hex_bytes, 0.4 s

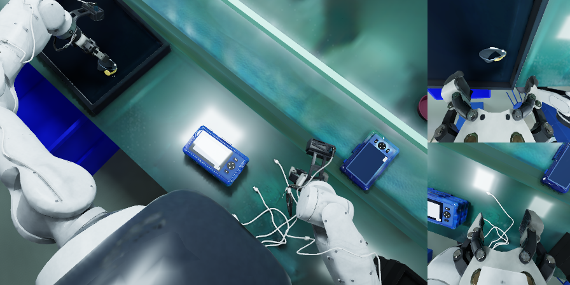R 277 835 107, 16 89 44, 95 0 -33, 81. L -423 876 549, 17 98 9, 80 -8 -60, 119. Camera 1020, 0 97 24, 100 0 0

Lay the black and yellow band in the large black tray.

done
